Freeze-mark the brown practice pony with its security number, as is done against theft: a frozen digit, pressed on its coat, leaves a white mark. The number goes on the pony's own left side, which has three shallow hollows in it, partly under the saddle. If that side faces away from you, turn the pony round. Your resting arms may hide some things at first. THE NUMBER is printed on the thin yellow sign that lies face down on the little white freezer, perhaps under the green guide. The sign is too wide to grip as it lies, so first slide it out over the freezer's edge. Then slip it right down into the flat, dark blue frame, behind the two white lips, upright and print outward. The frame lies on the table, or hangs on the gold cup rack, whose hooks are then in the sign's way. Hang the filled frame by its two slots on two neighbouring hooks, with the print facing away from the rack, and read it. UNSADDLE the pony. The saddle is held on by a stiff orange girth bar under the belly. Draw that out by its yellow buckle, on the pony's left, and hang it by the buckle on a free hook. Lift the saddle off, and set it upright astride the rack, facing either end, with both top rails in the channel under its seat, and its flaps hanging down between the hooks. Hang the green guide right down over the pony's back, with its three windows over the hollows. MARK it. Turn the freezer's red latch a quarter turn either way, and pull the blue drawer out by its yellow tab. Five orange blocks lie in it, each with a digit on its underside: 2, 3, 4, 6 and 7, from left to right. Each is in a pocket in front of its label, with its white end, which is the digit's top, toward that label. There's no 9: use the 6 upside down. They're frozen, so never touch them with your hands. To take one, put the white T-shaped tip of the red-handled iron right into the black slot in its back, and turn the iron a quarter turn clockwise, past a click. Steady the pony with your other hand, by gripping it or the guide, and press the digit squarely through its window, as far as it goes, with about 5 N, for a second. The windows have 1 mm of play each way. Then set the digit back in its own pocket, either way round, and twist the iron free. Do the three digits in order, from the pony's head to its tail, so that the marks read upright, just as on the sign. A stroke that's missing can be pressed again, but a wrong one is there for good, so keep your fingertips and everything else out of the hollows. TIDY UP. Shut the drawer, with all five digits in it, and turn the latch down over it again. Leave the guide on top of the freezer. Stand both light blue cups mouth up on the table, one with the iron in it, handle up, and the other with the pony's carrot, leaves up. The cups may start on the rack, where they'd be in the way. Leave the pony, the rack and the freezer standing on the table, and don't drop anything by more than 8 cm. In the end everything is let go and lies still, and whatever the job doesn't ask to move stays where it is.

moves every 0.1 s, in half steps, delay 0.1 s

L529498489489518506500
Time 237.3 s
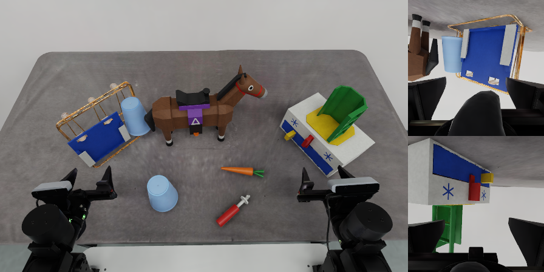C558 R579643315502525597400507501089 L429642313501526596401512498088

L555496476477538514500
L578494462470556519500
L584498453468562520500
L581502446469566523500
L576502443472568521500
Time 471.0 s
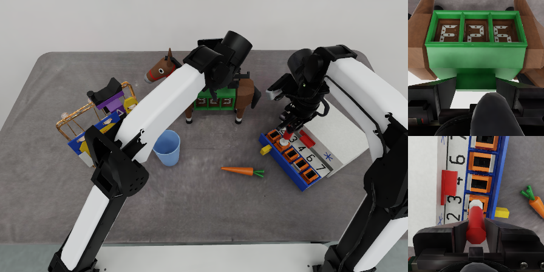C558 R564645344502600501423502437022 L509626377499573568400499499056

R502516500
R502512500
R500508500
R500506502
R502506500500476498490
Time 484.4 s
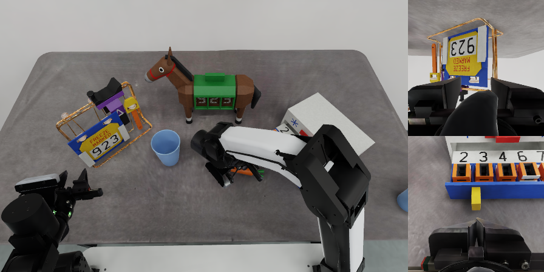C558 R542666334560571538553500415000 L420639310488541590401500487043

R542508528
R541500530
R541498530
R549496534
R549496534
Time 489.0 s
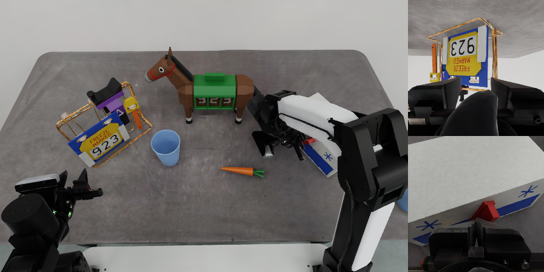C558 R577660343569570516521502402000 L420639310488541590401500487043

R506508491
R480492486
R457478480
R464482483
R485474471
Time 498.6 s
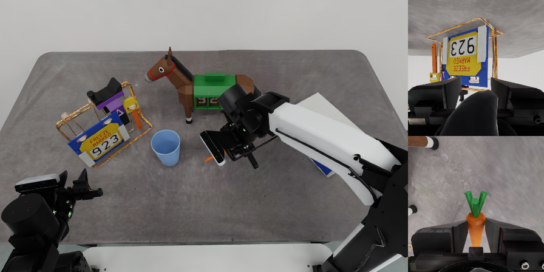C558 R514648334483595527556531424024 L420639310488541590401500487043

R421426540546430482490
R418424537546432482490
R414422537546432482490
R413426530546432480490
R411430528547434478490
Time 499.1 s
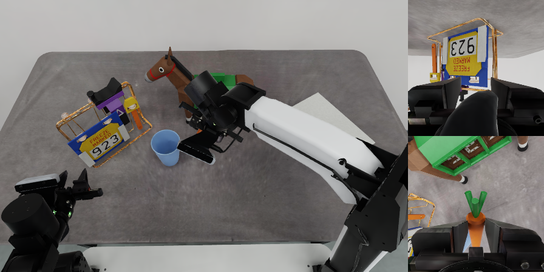C558 R495633340476586546590537476024 L420639310488541590401500487043

R410440524548434474490
R408448522548436472490
R412466516544438470490
R414478514543440467490
R430494513536450470490
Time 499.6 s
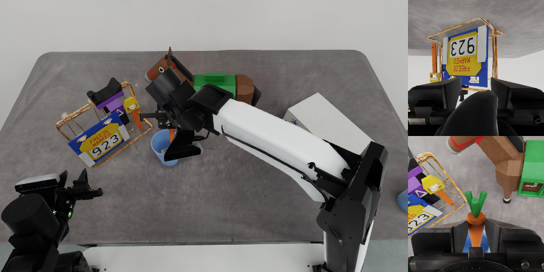C558 R476627343468576556594519528024 L420639310488541590401500487043

R445500510529458473490
R471496511519476485490
R488486510511490494490
R496482509506500501490
R499484508
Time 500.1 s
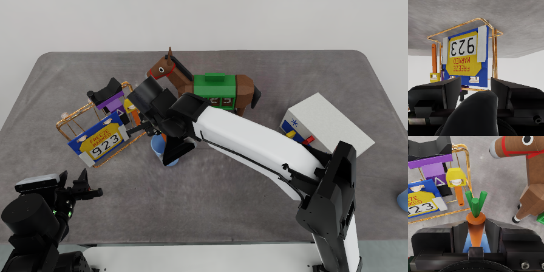C558 R468629343465573559586500551024 L420639310488541590401500487043

R501488506
R501488506
R499488506
R499492504
R500496502
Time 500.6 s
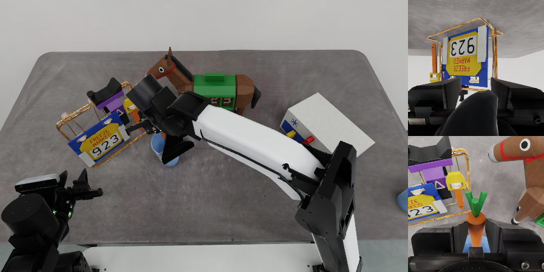C558 R468628344465572560587500550024 L420639310488541590401500487043

hold
hold
R505522493
R511542484
R513558476507500503490
R507554475513500508490
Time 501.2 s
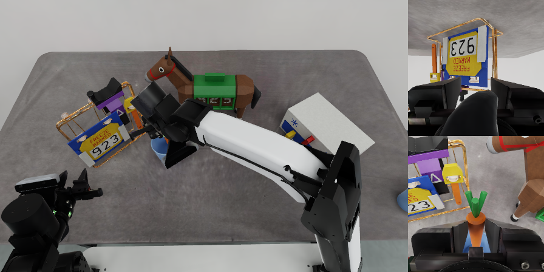C558 R470634342466573560587499550024 L420639310488541590401500487043

R501532484512500510490
R500522490512500510490
R501520492513500508490
R500524492511500508490
R500520492509498506490
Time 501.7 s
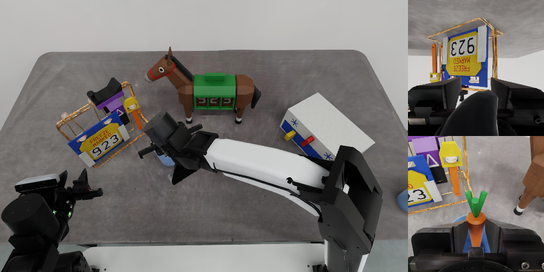C558 R471644338463565566587500550024 L420639310488541590401500487043

R499508496507500505490
R499506496506500503490
R499508496506500503490
R501514494506498503490
R501512496506498503490
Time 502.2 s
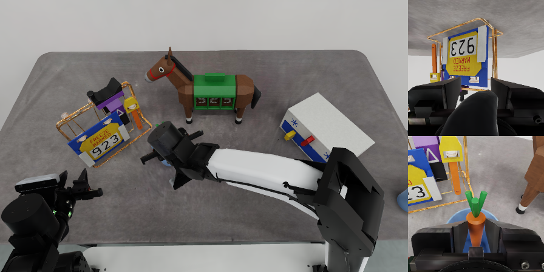C558 R472647337461561569587500550024 L420639310488541590401500487043

R499512496505500505490
R499506496506500503490
R499502496
hold
hold
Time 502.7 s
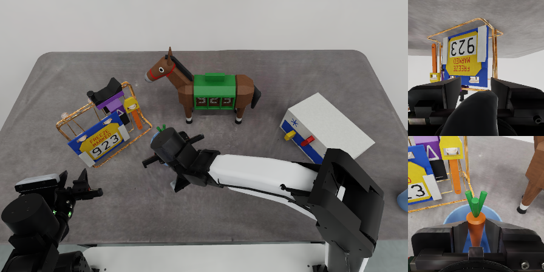C558 R472648337460559570587500550024 L420639310488541590401500487043

hold
R500502498500500500514
R500500498500500500514
R500500498500500500513
hold
hold
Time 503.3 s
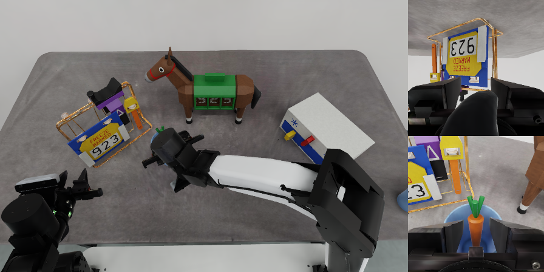C558 R472648337460558571587500550037 L420639310488541590401500487043

hold
hold
R512482480
R524464460
R533434486500508502508
R541420522500518502508
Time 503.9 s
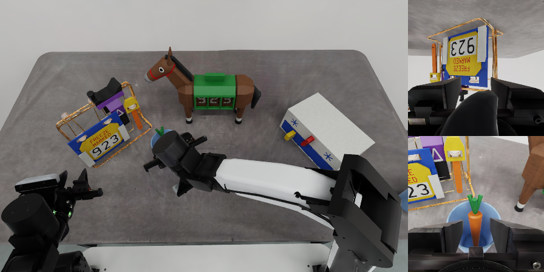C558 R474642332459558571587500550040 L420639310488541590401500487043

R563426567502530500515
R577438588505538497511
R589456598505540495517
R593464599505540495511
R590470596506538499516
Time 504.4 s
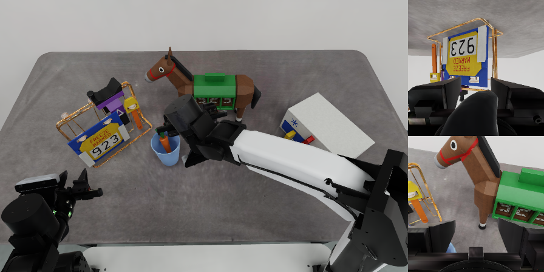C558 R492627353482555582597497524064 L420639310488541590401500487043

R586470595508538501510
R570476580507532505512
R559478566507526505507
R530488534505514505500
R512494514502506502500
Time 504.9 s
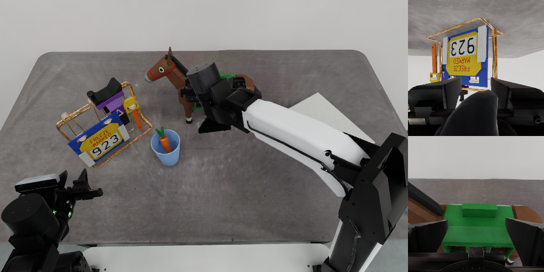C558 R507623369500550586600498502080 L420639310488541590401500487043

R497496504
hold
hold
hold
hold
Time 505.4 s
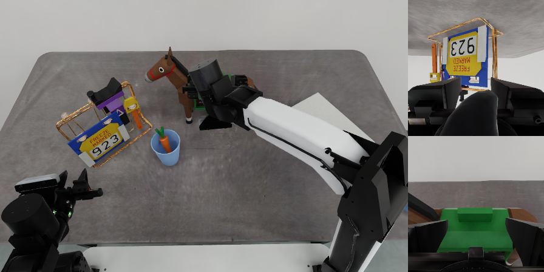C558 R508622370501550587600499500080 L420639310488541590401500487043

hold
hold
hold
R499508514
R500514524
R499518526
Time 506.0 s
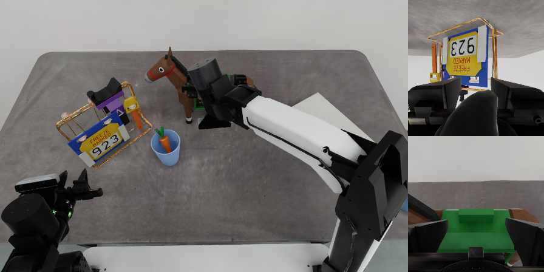C558 R507624372500551586600499500080 L420639310488541590401500487043

R500510520
R501504518
R497504516
R499506516
R501506516
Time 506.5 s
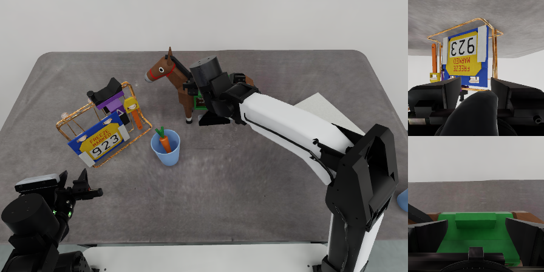C558 R508626376501551586600499500080 L420639310488541590401500487043

R499504516
R499504516
R498502510
R499500504
R500498502502498500460
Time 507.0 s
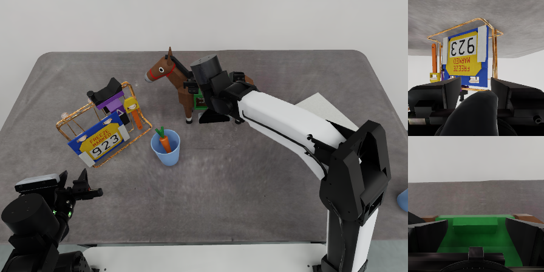C558 R508627379501551586600499499080 L420639310488541590401500487043

R500498502502498500460
R500498500502498500460
R502500498500498498460
R502500500500500498460
R502500500500500498460
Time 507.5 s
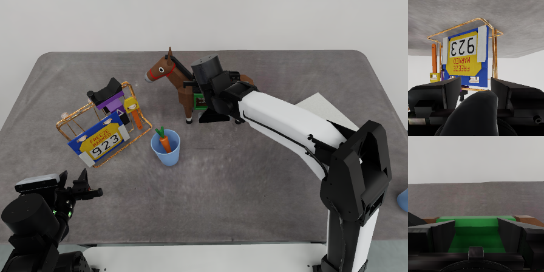C558 R508627379500550587600500500056 L420639310488541590401500487043

hold
hold
hold
hold
R500474498
R501446496
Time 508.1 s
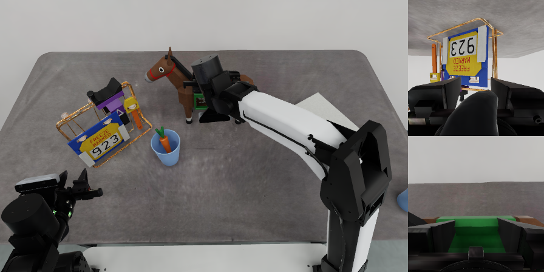C558 R508627379500550586600499501056 L420639310488541590401500487043

R501422496
R501412496
R503416494
R507422493
R549444489491512502490
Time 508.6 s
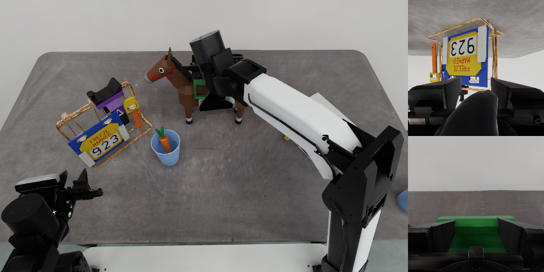C558 R508611378500550586600499501056 L420639310488541590401500487043

R587464482486520501490
R624492478479530504490
R635506476479536506490
R635520474478538510490
R633528474478540510490
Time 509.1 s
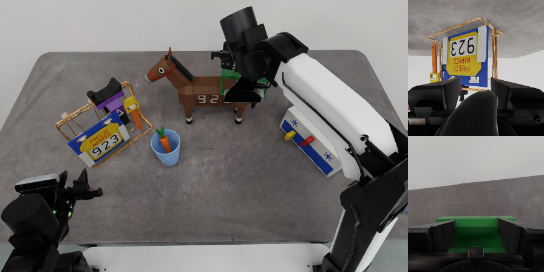C558 R532607374515561578598498482056 L420639310488541590401500487043

R631532476479542512490
R631534476481544515490
R628538477483546515490
R628540477483548515490
R626544479485550514490
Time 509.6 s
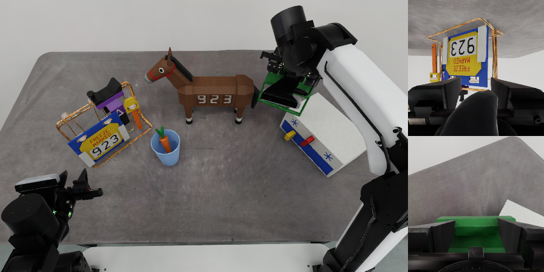C558 R567615369535575556584500446056 L420639310488541590401500487043

R624550478487550514490
R618552477490546512490
R614548477492546511490
R593540481494538509490
R574536483495532507490
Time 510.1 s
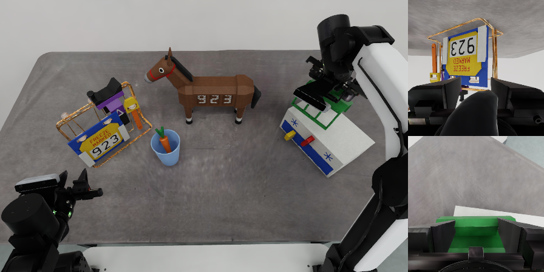C558 R593625364545582535562499422056 L420639310488541590401500487043

R536520491497516506490
R511508494499508504490
R496500497
R496500499
R496500499
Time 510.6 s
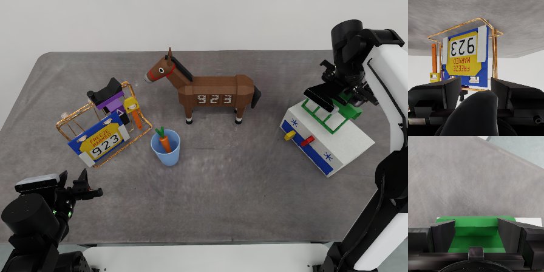C558 R601629363547583529554499416056 L420639310488541590401500487043

R496500499
hold
hold
hold
hold
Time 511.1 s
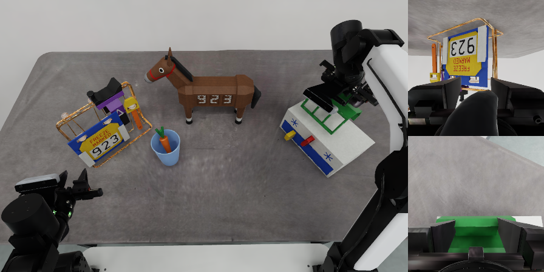C558 R600629363546584529553500415056 L420639310488541590401500487043

R500508502
R500516502
R500522502502502502490
R500514500
R502510502
R502512500
R502516500
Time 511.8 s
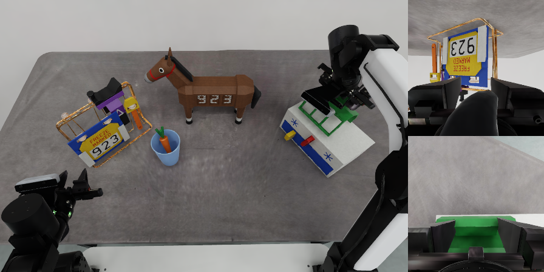C558 R600633363546584529553500415056 L420639310488541590401500487043

R502516500
R502510500
R502504500
hold
hold
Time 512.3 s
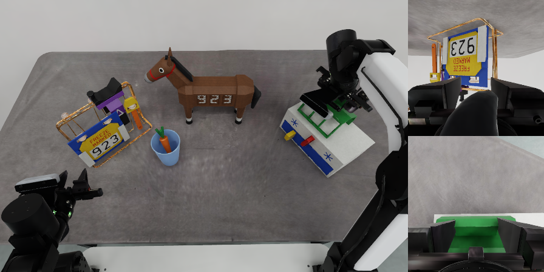C558 R600635363546584529553500415056 L420639310488541590401500487043

hold
R502502500500500500525
R502502500500500500525
R502502500500500500522
R500502498498500500505
hold
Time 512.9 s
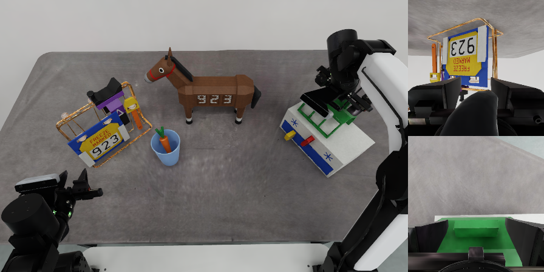C558 R600635363546584529552501415080 L420639310488541590401500487043

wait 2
R484476489
R469450480
R443450457502498498491
R429466436503498496491
R421520424500500498482
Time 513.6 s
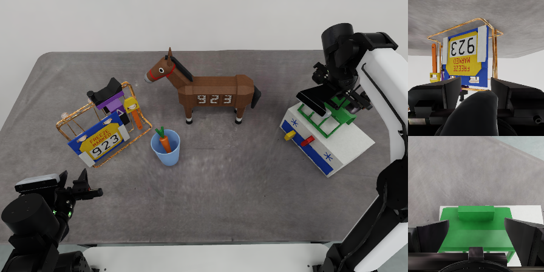C558 R593628358546583531554501416075 L420639310488541590401500487043

R423562424500504500487
R435592435500506500481
R442598449506506499487
R462588464507504497486
R476574475509502498492
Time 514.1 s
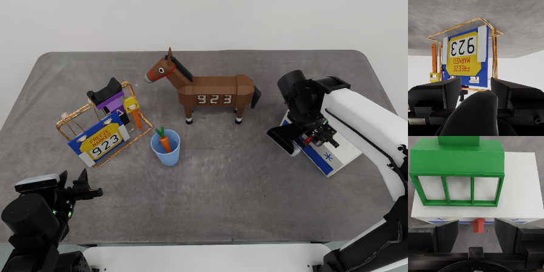C558 R576645341548583528554497416047 L420639310488541590401500487043

R497552493508502500495
R509542506506502501500
R516536513
R520536514
R512522510
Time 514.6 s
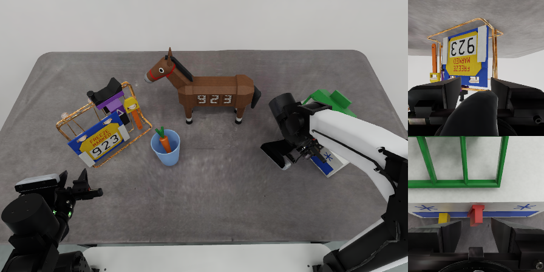C558 R577657340549582530553500415041 L420639310488541590401500487043

R505508507
R500502502500498500460
R500502500500500500460
R498502500500500500474
R498502500500500500491
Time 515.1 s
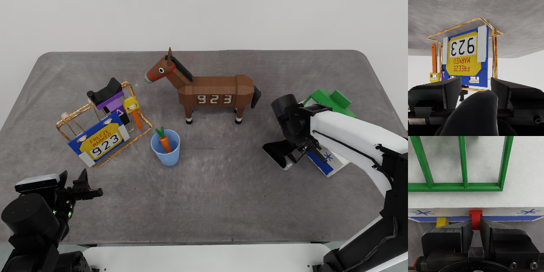C558 R578659341549581531553500415010 L420639310488541590401500487043

R498502500500500500491
R498502500500500500491
R500502498
R498500498
R498502498
hold
R498500500500500502525
R498500500500500502525
R500500500500500500520
R504498501
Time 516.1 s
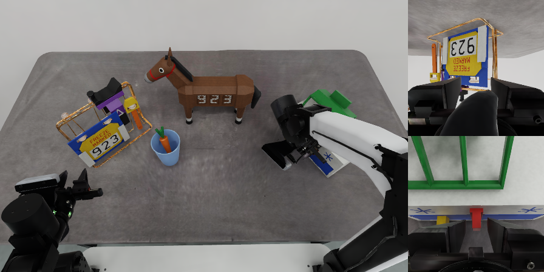C558 R578659341549582531553500415032 L420639310488541590401500487043

hold
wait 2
R487472492
R471448482
R460432472505502515500
R462434464509506530500
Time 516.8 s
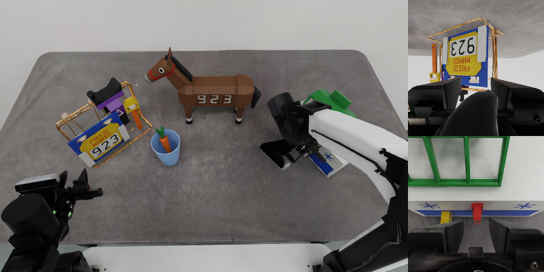C558 R573652338547582532554502416034 L420639310488541590401500487043

R466448465509506538500
R471462472507506538500
R481482484504504523500
R491496492500502510500
R496500497
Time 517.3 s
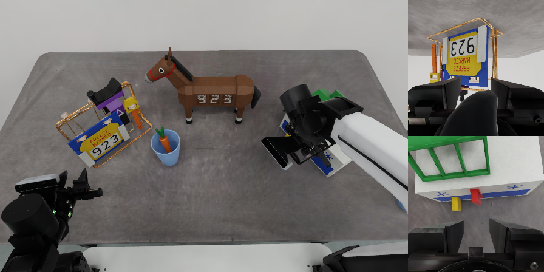C558 R569643333531588536549518414034 L420639310488541590401500487043

hold
hold
hold
hold
hold
hold
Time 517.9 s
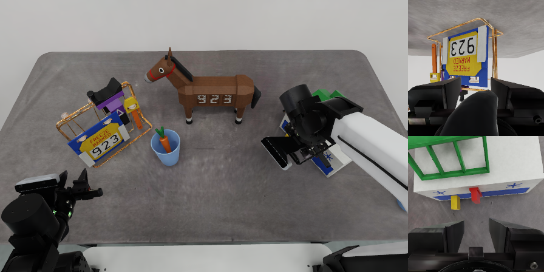C558 R568644333530589535548518414034 L420639310488541590401500487043

hold
hold
hold
hold
hold
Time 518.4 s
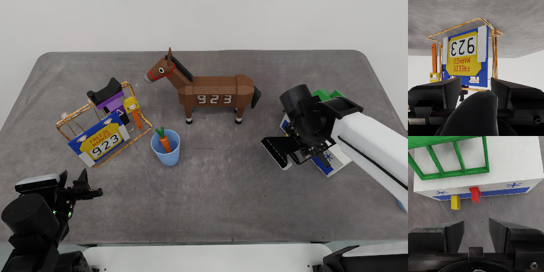C558 R568644333530589535548518414034 L420639310488541590401500487043

hold
hold
hold
hold
hold
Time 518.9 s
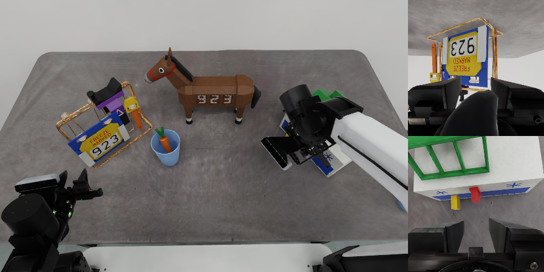C558 R568644333530589535548518414034 L420639310488541590401500487043

done
